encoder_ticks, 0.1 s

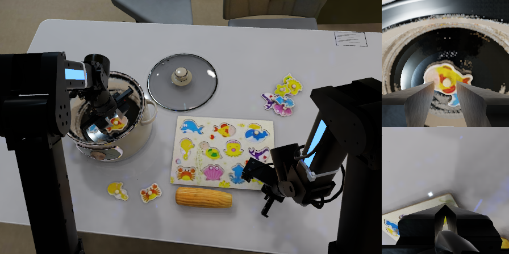R joints 16 121 22 30 2 -45, 239 -175 23, 29 10 -95, -81 55 -19, 0. L joints 2 134 83 -31 3 -39, 425 261 81, 9 0 -100, -66 75 -6, 28. Camera -1 0 850, 46 5 -89, -1 -100 -6
2228,3430,2301,2395,2072,1538,0,2070,3575,2989,1696,2082,1599,28

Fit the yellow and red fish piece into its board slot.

2223,3439,2293,2383,2069,1532,0,2071,3584,2989,1705,2082,1604,29
